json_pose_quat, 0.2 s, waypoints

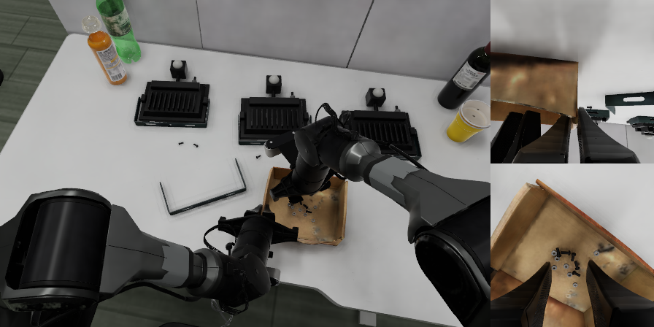R 295 -89 52, 1 1 -100, 59 -81 0, 35. L 240 -20 50, 73 -4 -68, -2 100 -8, 6. Camera 13 -28 705, 45 9 -89, 19 -98 0
{"right": {"position": [0.295, -0.089, 0.052], "rotation": [0.001, -0.951, -0.309, -0.005], "gripper": 0.035}, "left": {"position": [0.240, -0.020, 0.050], "rotation": [0.399, -0.023, 0.916, -0.034], "gripper": 0.006}}

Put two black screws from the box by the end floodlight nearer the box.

{"right": {"position": [0.295, -0.094, 0.047], "rotation": [-0.005, -0.951, -0.308, 0.000], "gripper": 0.036}, "left": {"position": [0.240, -0.019, 0.050], "rotation": [0.399, -0.028, 0.916, -0.037], "gripper": 0.002}}
